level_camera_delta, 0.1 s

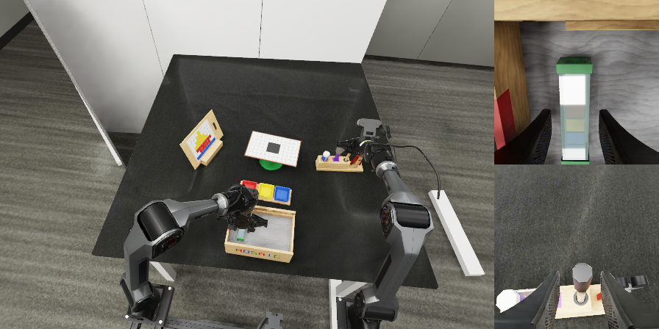R 429 831 679, 8 69 72, 99 0 -11, 34. L 1 926 376, -1 100 3, 99 1 -16, 37. Camera 999, 2 82 57, 100 -2 0

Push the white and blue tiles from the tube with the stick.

R502495503503500500501 L499507502501499499501
